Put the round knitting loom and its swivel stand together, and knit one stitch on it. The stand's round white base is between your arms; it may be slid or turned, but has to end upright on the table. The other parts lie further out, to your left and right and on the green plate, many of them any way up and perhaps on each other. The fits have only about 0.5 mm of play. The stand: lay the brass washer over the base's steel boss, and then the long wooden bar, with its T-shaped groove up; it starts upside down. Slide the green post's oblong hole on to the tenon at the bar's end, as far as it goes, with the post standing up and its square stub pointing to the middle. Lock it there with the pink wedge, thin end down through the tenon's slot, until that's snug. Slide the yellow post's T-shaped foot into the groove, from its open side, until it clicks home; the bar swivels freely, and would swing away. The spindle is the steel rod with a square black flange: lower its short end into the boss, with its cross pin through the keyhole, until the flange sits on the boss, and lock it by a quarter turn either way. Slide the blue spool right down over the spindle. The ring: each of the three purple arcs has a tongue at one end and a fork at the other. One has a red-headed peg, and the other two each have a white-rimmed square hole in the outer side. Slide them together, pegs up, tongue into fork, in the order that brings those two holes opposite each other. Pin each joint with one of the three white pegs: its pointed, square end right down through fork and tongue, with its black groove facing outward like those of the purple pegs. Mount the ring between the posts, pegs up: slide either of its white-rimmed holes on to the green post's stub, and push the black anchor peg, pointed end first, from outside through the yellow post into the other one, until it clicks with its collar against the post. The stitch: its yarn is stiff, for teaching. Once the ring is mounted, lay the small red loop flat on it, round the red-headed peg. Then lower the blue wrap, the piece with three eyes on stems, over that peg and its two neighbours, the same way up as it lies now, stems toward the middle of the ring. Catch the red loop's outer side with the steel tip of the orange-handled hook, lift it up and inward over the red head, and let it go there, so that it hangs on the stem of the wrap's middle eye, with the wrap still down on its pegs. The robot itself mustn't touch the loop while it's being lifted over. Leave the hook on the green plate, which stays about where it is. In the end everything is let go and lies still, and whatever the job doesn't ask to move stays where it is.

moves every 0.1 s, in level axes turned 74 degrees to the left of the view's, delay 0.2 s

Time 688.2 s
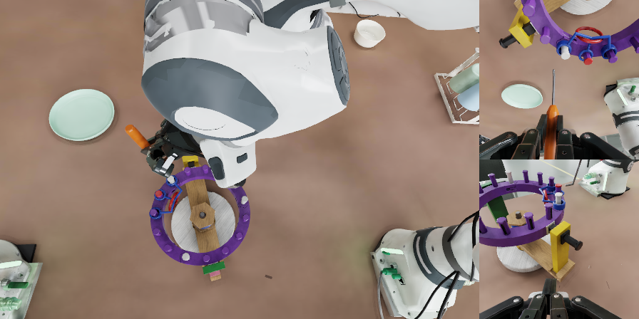C514 R446551585428566521528499596003e457441476 L414520607493576564400496493016e370431663

L528526589468486487490
L526529586468486487490
L523536581469486487490
L522541576470486488490
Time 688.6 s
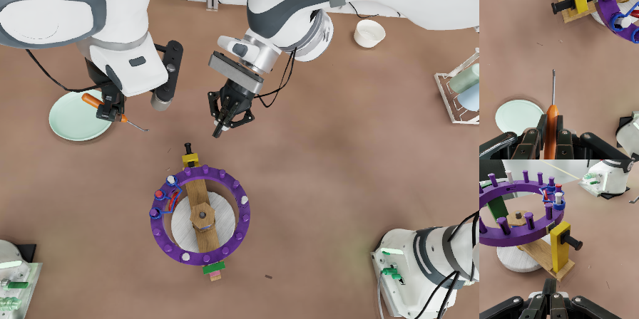C514 R446551585428566521528499596003e457441476 L429526635491597522403497475016e338420676

L520548571471487488490
L519552567472488489490
L516558563474489489490
L515563559476490490490
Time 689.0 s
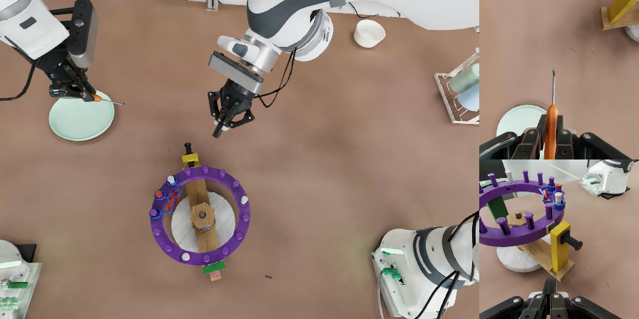C514 R446551585428566521528499596003e457441476 L438534656504599490407500462016e327420680

L515571552479492492490
L516578546482493493490
L516578538487496496490
L516576531490498497490
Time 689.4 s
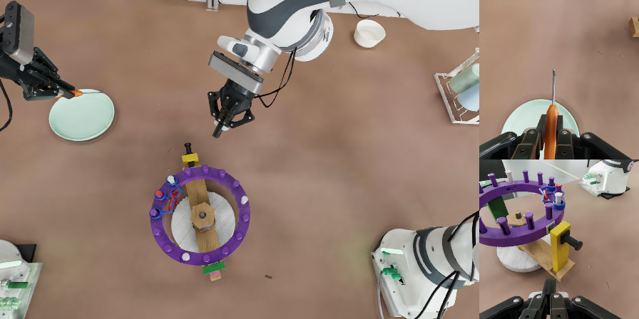C514 R446551585428566521528499596003e457441476 L444549679526588461415502448016e336420687

L516565518493500500490
L515556507495501501490
L512539498495503502490
L509524493496503501490
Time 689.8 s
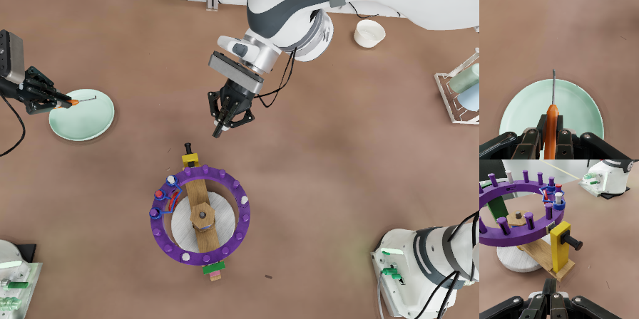C514 R446551585428566521528499596003e457441476 L446568691534583455418502442016e356422692

L506514491496503501490
L504508490496503501490
L502507490496503501490
L501508489496503501490
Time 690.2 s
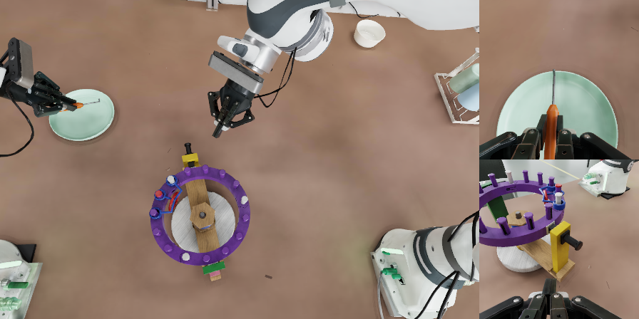C514 R446551585428566521528499596003e457441476 L448574692533583455418501442016e365425693

L501508492497503501490
L501509495
L501507497
L501504498
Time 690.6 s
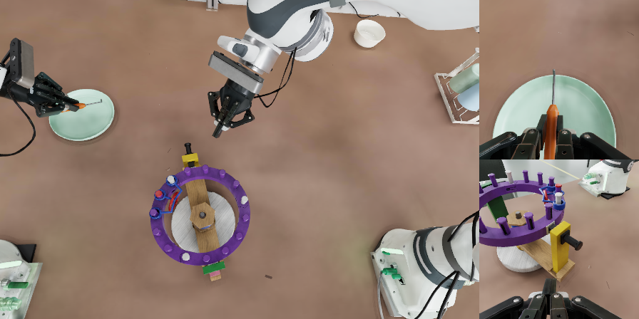C514 R446551585428566521528499596003e457441476 L448574690533581452417500444016e366425694

hold
hold
L499497500
L498497500
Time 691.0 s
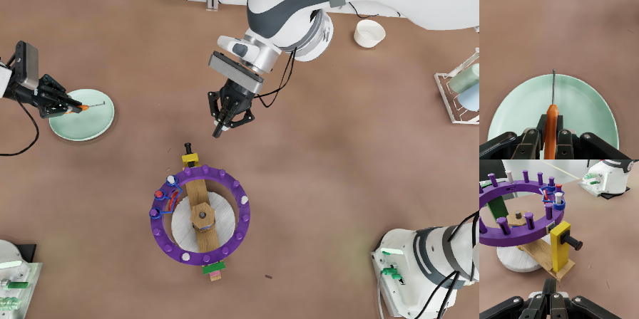C514 R446551585428566521528499596003e457441476 L448576690531581451417498445016e368427694

L498497500
L498497500
L498497500
L498497500
L498497500
L498497500
L498504500
L499509501
L499510501
L499514501
L499517500
L499520500
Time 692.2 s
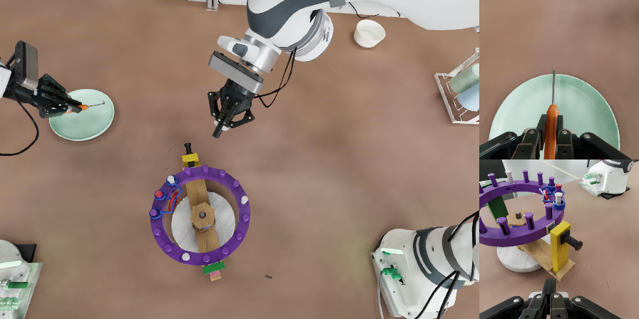C514 R446551585428566521528499596003e457441476 L449576690532581451417499445016e369427694

L500519500
L501519500
L503519500
L504518501
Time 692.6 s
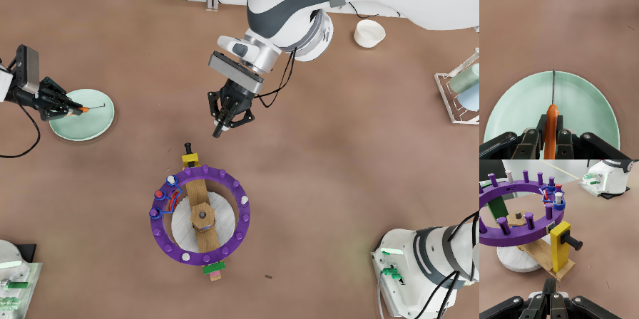C514 R446551585428566521528499596003e457441476 L448578690532581451416499445016e370427694

L505519501
L506517502
L506515502
L506513502
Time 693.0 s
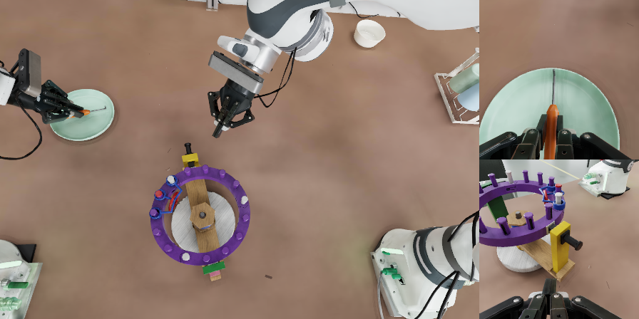C514 R446551585428566521528499596003e457441476 L447580690532581451416499445016e371428694

L506511502
L506511501
L505510501
L503508501
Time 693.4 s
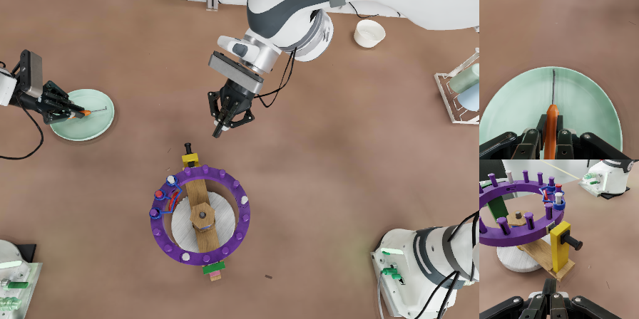C514 R446551585428566521528499596003e457441476 L447582690532581451417499445016e373429695

L501505501
L500502502
L500499501
L499497501
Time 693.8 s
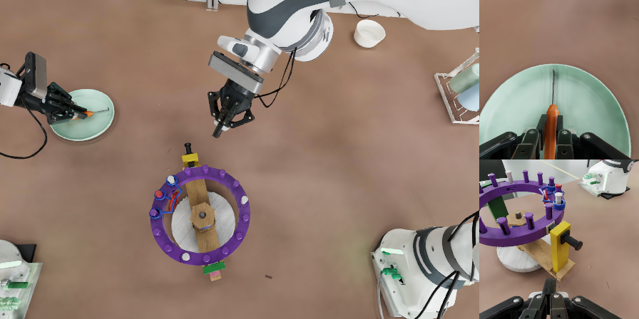C514 R446551585428566521528499596003e457441476 L448584690531581451417498445016e376431695

L499497500
L499497500
L499497500
L499497499
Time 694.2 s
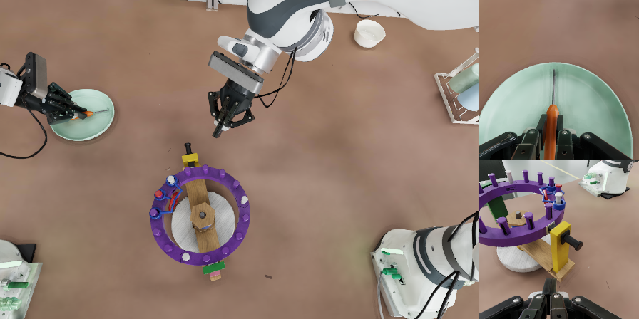C514 R446551585428566521528499596003e457441476 L449585690531581451417498445016e376431695

L499497499
L499497499
L499497500
L499497500500500501522
L499497500500500501522
L499497500500500501522
L499497499500500501514
L498498499
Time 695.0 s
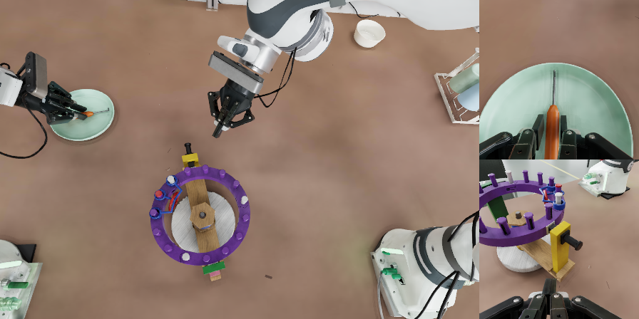C514 R446551585428566521528499596003e457441476 L449584690531581451417499445030e376431695

L497499499
L496500499
L496501499
L496501499
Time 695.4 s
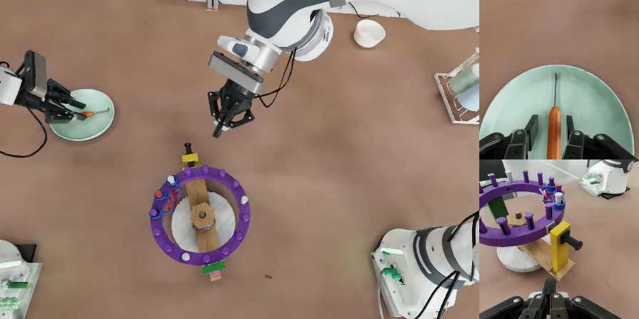C514 R446551585428566521528499596003e457441476 L449584690532581451417499444038e376430695

L497500499
hold
hold
L496490506
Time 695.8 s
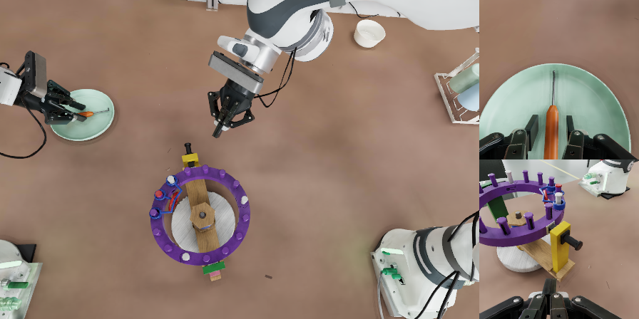C514 R446551585428566521528499596003e457441476 L448584690531582451417498444038e375430695

L492480512
L488464520
L485451526
L487444521498499498500
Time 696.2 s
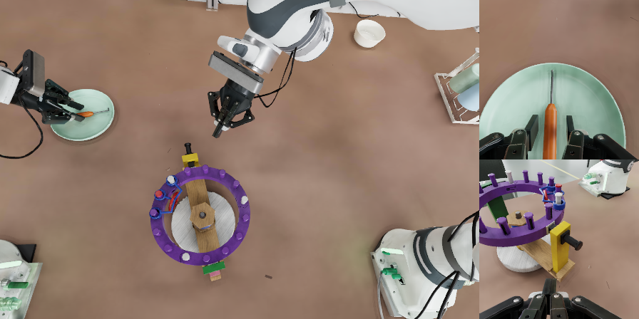C514 R446551585428566521528499596003e457441476 L447582691529583452416497445038e372429695

L490441511497499497500
L493449502497499498500
L495459498497499498500
L497475497497500499500
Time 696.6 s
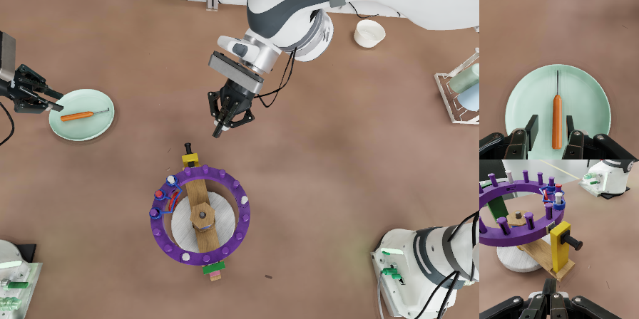C514 R446551585428566521528499596003e457441476 L445567698530583453417499445038e358423695

L497488498497500500500
L498497500497500500500
hold
hold
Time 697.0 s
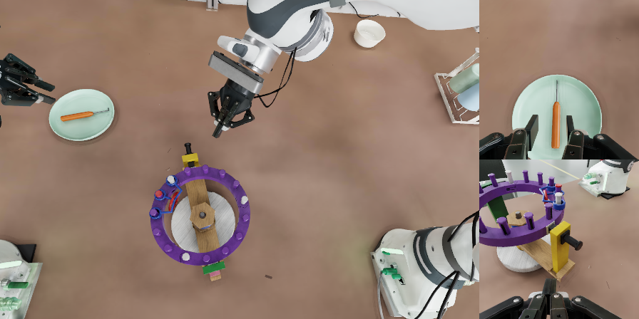C514 R446551585428566521528499596003e457441476 L444559697531583453417500444038e348421693

L501500501
L502500502
L503500502
L504500502
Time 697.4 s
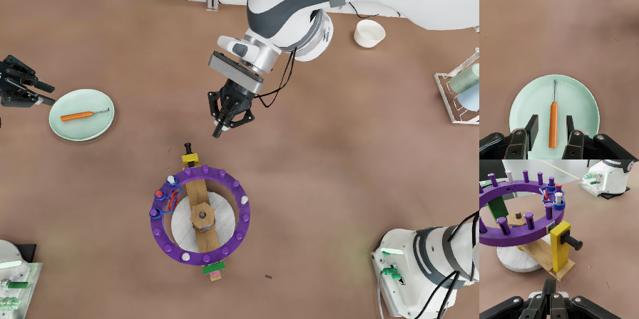C514 R446551585428566521528499596003e457441476 L443559697531582452417498444038e348420693

L504500501
L504501501
L503501501
L502502501
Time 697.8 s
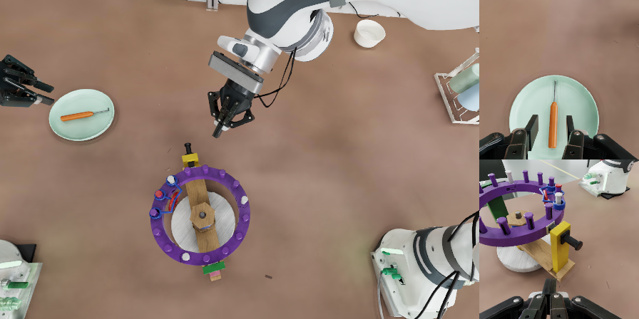C514 R446551585428566521528499596003e457441476 L443559697531582451417498444038e348420694

L502503501
L501503501
L501503500
L501503500
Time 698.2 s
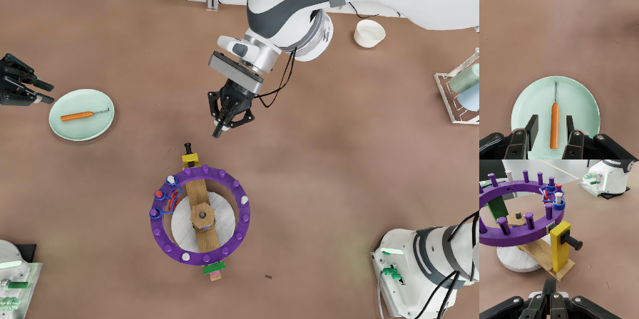C514 R446551585428566521528499596003e457441476 L443558697531582451417499444038e348421694

L501502500
hold
hold
hold
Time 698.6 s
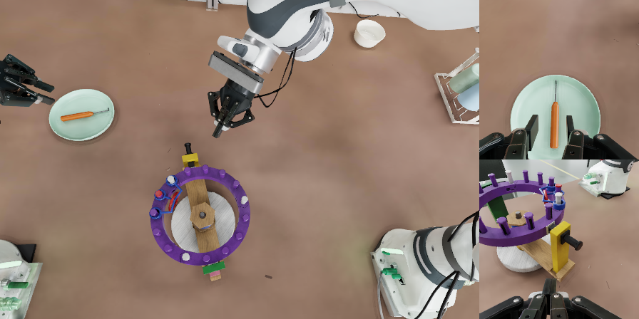C514 R446551585428566521528499596003e457441476 L444559697531582451417498444038e349421694

hold
hold
R500500500500500500540
R500500500500500500540
R500500500500500500540
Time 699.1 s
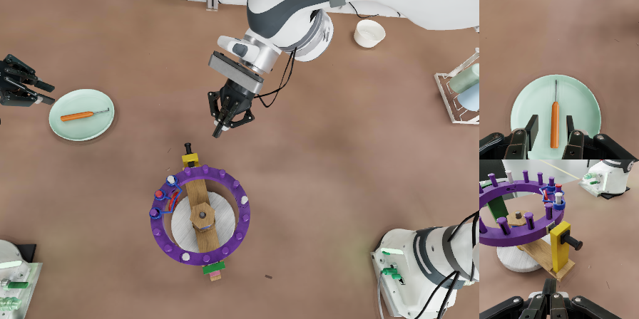C514 R446551585428566521528499596003e457441476 L444559697531582451417498444038e350421694

R500500500500500500540
R500500500500500500531
R500500500500500500519
R500500500500500500506
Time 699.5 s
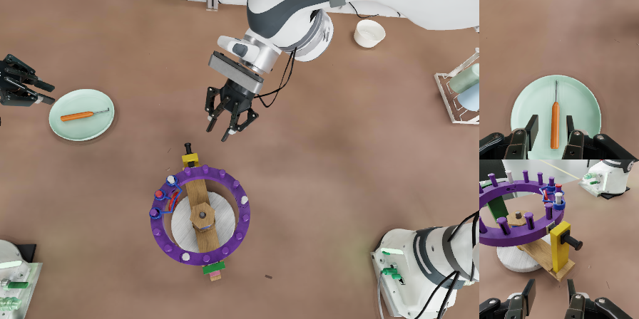C514 R446551585428566521528499596048e457441476 L444559697531582451417498444038e350421694

hold
hold
hold
hold
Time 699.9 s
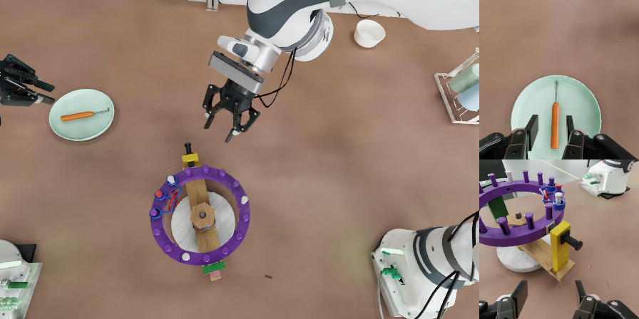C514 R446551585428566521528499596061e457441476 L444559697531582451417498444038e350421694

hold
hold
hold
hold
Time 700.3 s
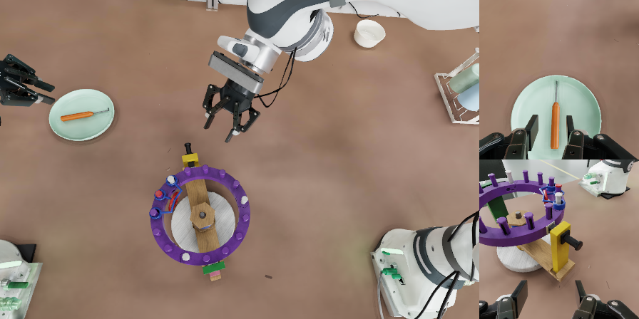C514 R446551585428566521528499596061e457441476 L444559697531582451417498444038e350421694

hold
hold
hold
hold
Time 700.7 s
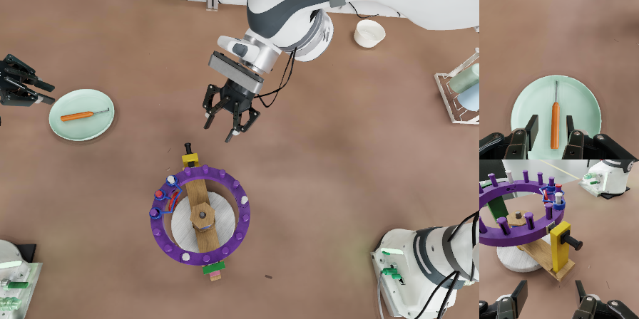C514 R446551585428566521528499596061e457441476 L444559697531582451417498444038e350421694

hold
hold
hold
hold
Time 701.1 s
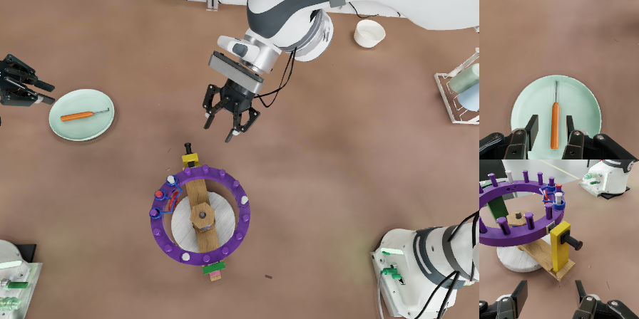C514 R446551585428566521528499596061e457441476 L444559697531582451417498444038e350421694

done
